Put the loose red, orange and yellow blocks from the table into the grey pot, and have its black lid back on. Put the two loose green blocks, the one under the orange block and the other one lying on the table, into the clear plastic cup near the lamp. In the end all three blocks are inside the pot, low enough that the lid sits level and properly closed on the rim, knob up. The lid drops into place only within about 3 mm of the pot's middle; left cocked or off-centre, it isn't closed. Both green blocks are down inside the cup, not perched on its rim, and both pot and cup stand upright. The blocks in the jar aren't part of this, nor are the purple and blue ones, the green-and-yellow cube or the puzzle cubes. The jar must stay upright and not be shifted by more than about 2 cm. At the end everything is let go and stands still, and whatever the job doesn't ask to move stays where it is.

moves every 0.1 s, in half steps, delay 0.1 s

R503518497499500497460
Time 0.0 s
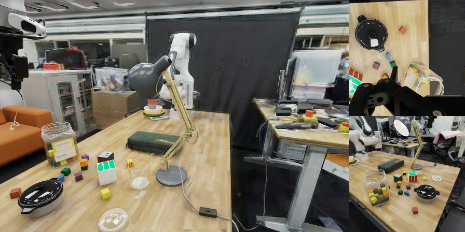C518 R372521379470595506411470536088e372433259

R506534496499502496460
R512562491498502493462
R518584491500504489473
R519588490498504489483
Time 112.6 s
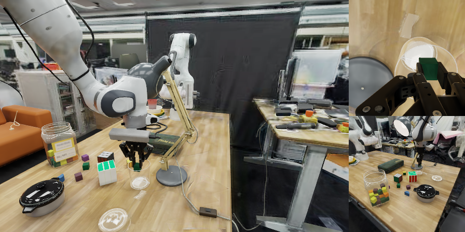C518 R464602397498600498401499515025e407460330

R511526510506500496490
R509524510506500496490
R509522510506500496490
R509522510504500495490
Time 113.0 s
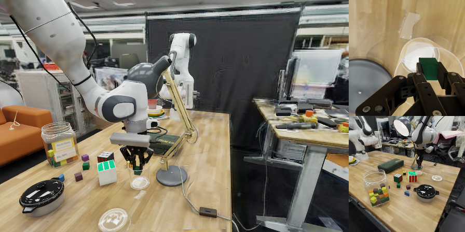C518 R464606398498600499401498515025e408463331

R509522510504500495490
R509516510504500495490
R509512510504500495490
R510506508504500495490
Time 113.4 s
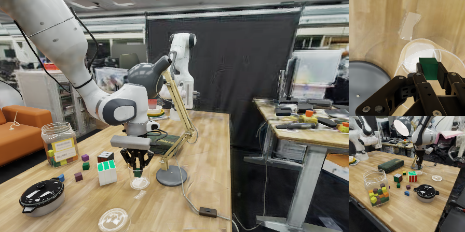C518 R464608398498600498401498515025e409464332

R508504507505500493490
R508502507504500495490
R508502507504500495490
R505502504
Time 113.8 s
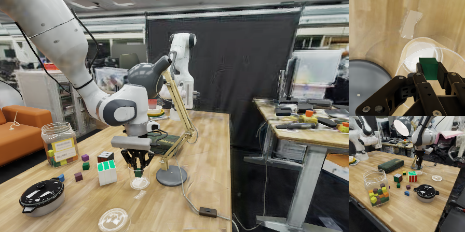C518 R465608398499600499401499515025e409465333

hold
hold
hold
hold
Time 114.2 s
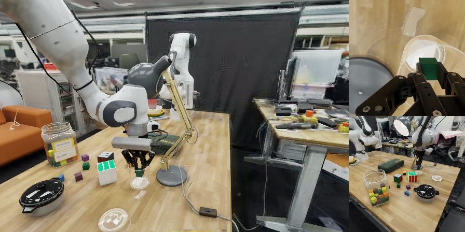C518 R466609399500600500401500515025e409465333

R497498497
R497498497
R497498497
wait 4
R498496499500500500514
R498496499500500500507
R501496498500500500507
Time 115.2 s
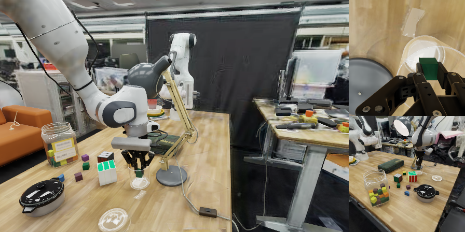C518 R465609399500600500401500515028e409465333

R501496498
hold
hold
hold
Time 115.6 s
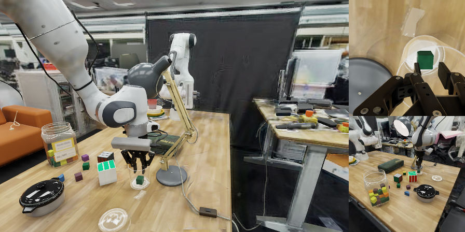C518 R465609399500600500401500515032e409465333

hold
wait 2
R501492498
R501484498
R501464498
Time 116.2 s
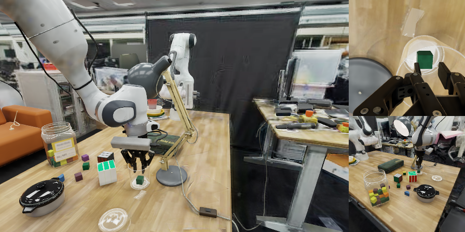C518 R465608399500600500401500515032e409464332

R501446498
R477420492500494500505
R452402485502488501505
R421420477501484503500
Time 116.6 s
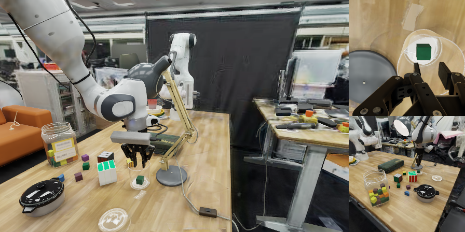C518 R465601400501600503401501515035e407461330

R402444472499482502500
R392470468499480502500
R416488475500484500500
R420502480503484499500
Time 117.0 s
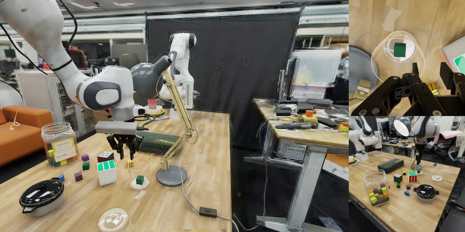C518 R452593398500600504400499508037e401452323

R422508487504484499500
R416512492504482499500
R432508495504484499500
R430508507505484498500
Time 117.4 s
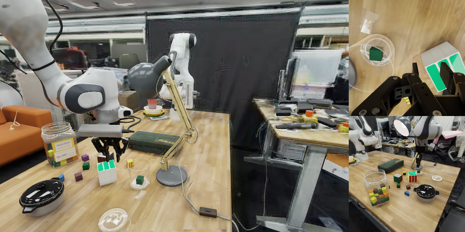C518 R439595396499600506400499501037e398449321

R426508516507484498500
R417510524507482498500
R433508521506486500500
R434510532506486500500
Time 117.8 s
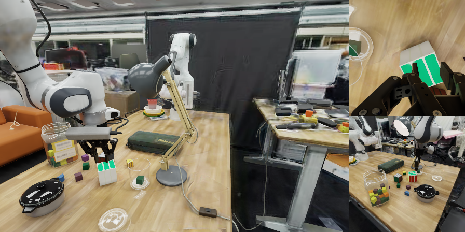C518 R428596397499600508400499494037e395448321

R436510543506488500500
R430512554506486500500
R443514548504490499500
R445522559504490499500
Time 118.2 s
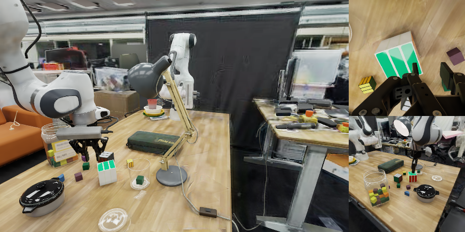C518 R417597402498599511401500486037e392448322

R448528571506490500500
R443534584506488502500
R454534575504492501500
R456546578504490501500
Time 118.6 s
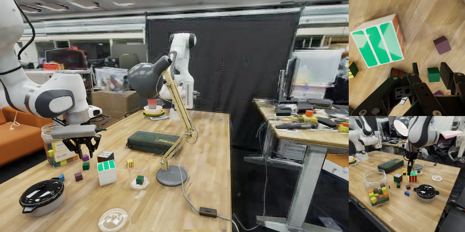C518 R408598408497599513402500479037e390450325

R461552575504492499500
R463556574506490500500
R465556570504492499500
R477548558504494499500
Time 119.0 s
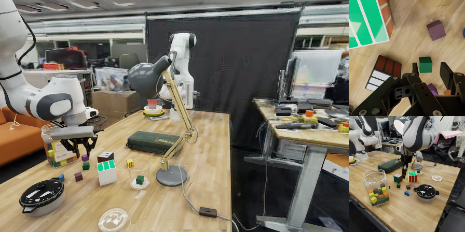C518 R401602415496599515403500474037e389454330

R488548547503494499500
R495546538
R499546534
R499544532502496501500
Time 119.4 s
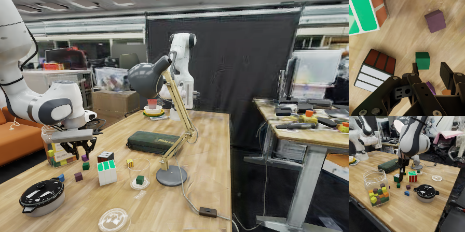C518 R398606419495599516404500472037e388458334

R499542532
R500540530502494501500
R500540530502494501500
R503540529503494499500
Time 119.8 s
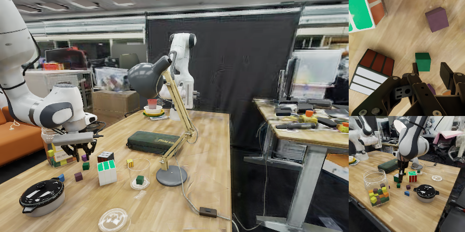C518 R397609420495599516404500472037e388461336

R503534527
R505528523
R505522523
R503520520
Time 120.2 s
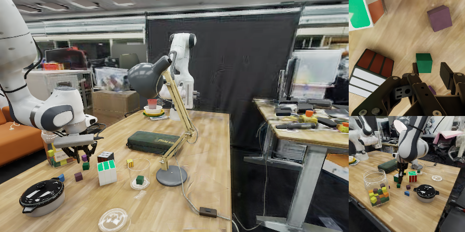C518 R397612421496598517404501471037e389463337

R503518520
R503518520
R502518518
R504516512
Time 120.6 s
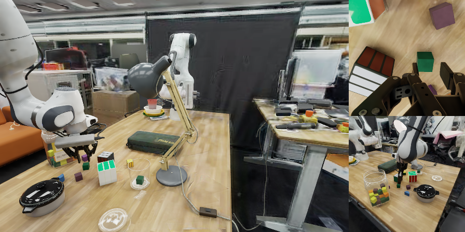C518 R397612422496598517405501470037e389464338

R502510507
R503504503
hold
R499494497
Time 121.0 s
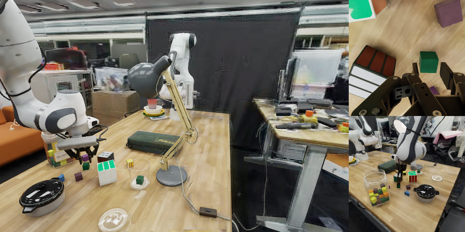C518 R398615424495598517405501469037e390466340

R499494497
R498494495
R499494496
R499494496
R499494496
R499494496
R499494496
R498496495490502499500
R497496497480504495500
R495500496471506492500
R495498502465508490500
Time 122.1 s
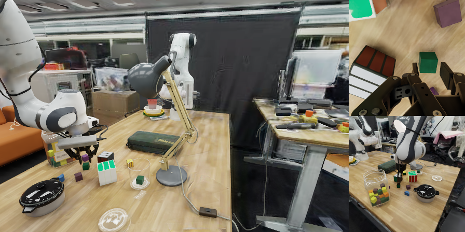C518 R398615423496599514405500469037e389466340

R495510507474508491500
R499522508481508493500
R504540506489506494500
R510552501491506495500
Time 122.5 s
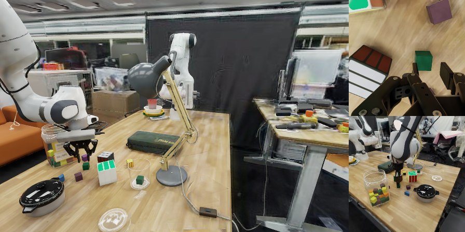C518 R396613424498600504405500470037e384466341

R510546501493506495500
R506534506495506496500
R505522510497506497500
R505514510497504497500
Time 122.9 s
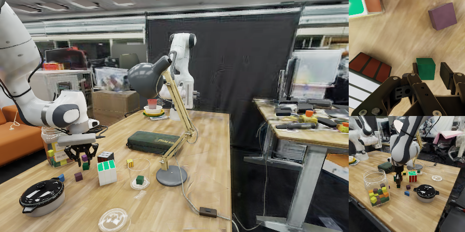C518 R396618423499600502405499470037e384469342

R505512510497504497500
R504514508497504497500
R502514505497504497463
R501512503496504499463
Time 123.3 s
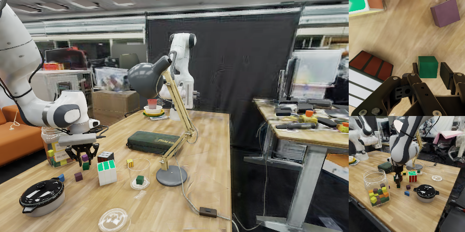C518 R397619424500600502404500471034e383470343

R500506500496502499465
R500502500498500499475
R501502498498500499475
R501502496500500500475
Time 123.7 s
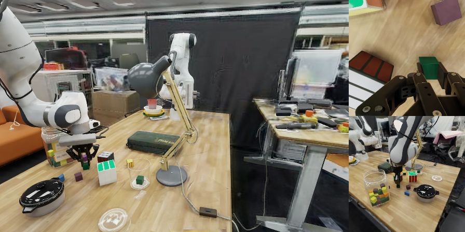C518 R397619424500600501404501472025e383471344

R501502496
R501502496
R501502496
R501502496
R500496494
R500488489
R500476489
R500462489
R500440494
R499420496
R496424494
R494436492
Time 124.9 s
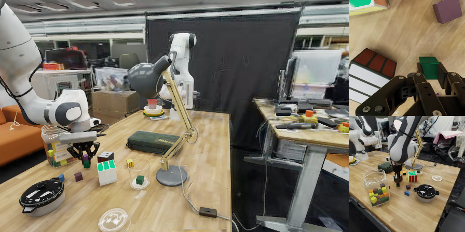C518 R398615426501600501404501472025e382469343

R492454487
R493468483
R493474485
R495474485
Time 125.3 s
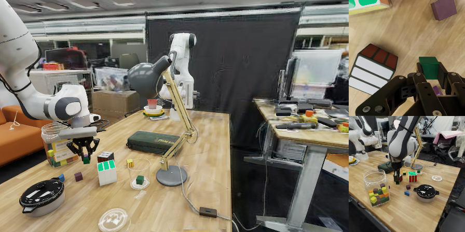C518 R398612425501600501404501472025e382467341

R493474489
R496478492
R498486495
R499496497
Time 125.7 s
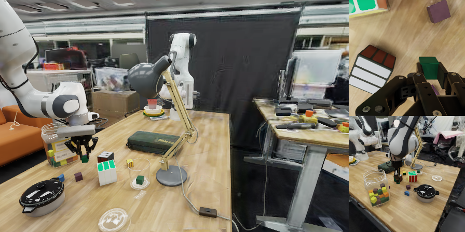C518 R397609424500600501404501472025e382465339

hold
R501508503
R501506504
R502506505
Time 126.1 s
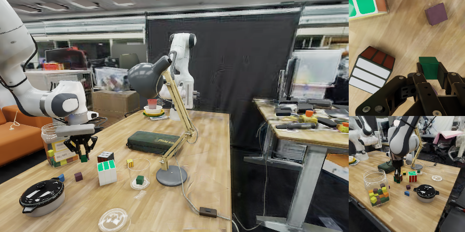C518 R397608423500600500404500472025e382463338

R502506505
R502506507
R502506507
R500506506
R500506506
R504492499
R509476493
R523464470502502501490
R536454447504502501490
R533454442
R537454426506500502490
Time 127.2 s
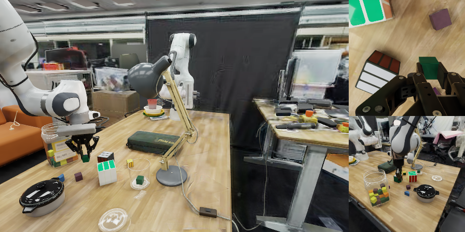C518 R400607421501600500403501474025e383462337

R541456419508498503490
R545460408509498503490
R535466425509496503490
R535464423509496503490
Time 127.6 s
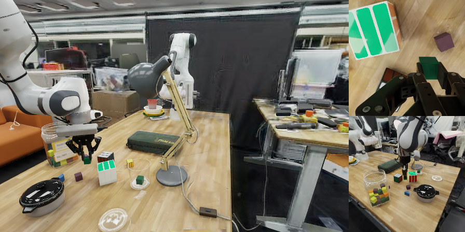C518 R407603411501600501403501476025e386456332

R537462424509496503490
R541462419511498504490
R531464435509498503490
R540462440511498504490
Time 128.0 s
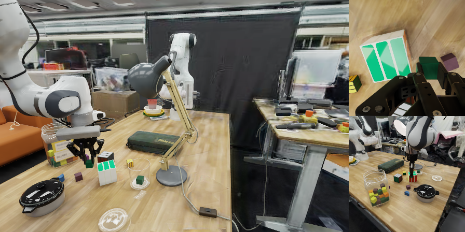C518 R414601401501600502403501477025e389451326

R546460446511498504490
R558460444513498505490
R545464456511498504490
R554464468511498504490
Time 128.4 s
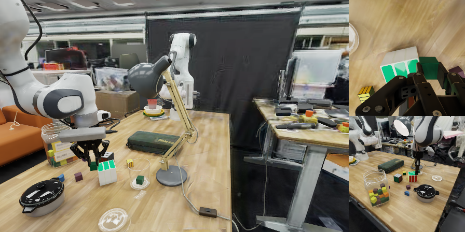C518 R423598394501600503403501477025e392448321

R559462478511498504490
R571460485511500504490
R555466488511498504490
R559466502509498503490
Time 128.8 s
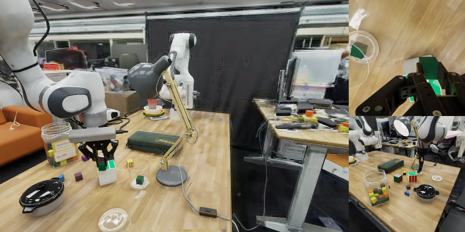C518 R436595390501600506402502479025e396446318

R561466513509498505490
R570466523509498505490
R556472522508498507490
R562478524508498507490
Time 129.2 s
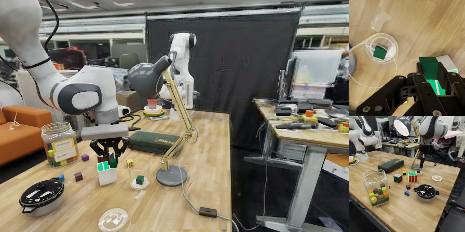C518 R445591390501600509402503480025e399446316

R566486530508498507490
R577490535506498506490
R557496531506498506490
R558512533506498506490
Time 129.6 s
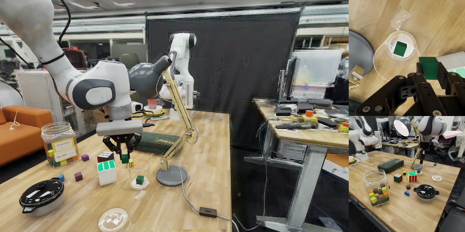C518 R457588393501599511402503481025e404448316

R559526538506498506490
R546550537506498506490
R532566535506498506490
R516558527506498506490
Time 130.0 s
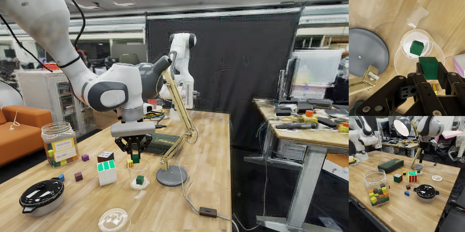C518 R464593396500599511402502482025e408452320

R506556525507496505490
R503548527509496503490
R504542525510496501490
R505536523510498501490
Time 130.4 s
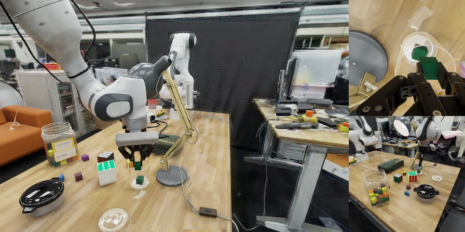C518 R464600397498599510402500481025e411457324

R506526519508498501490
R504520518508498501490
R504518518510498501490
R504518518511498500490
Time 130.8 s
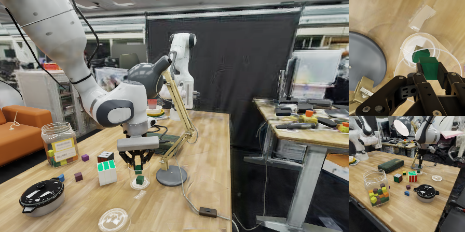C518 R465604398498599510402500481025e413460326

R505520517511498500490
R505520517509498499490
R503518516508498501490
R503510516508498501490
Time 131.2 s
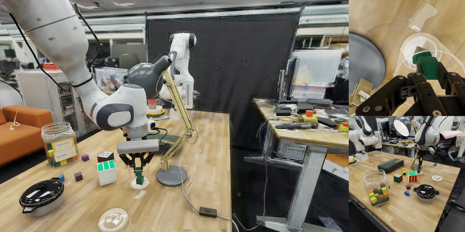C518 R464607398498599510402500481025e414462327

R505506517508498501490
R505502515508498501490
R504500514508498501490
R502500511508498501490
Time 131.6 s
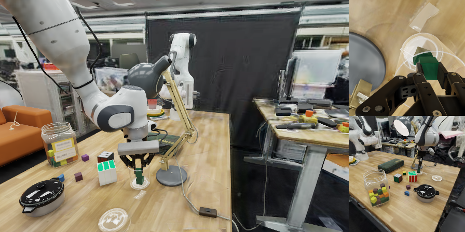C518 R465608399498599510402500481025e414463328

R502500511508498501490
R503500510508498501490
R502500505506498500490
hold
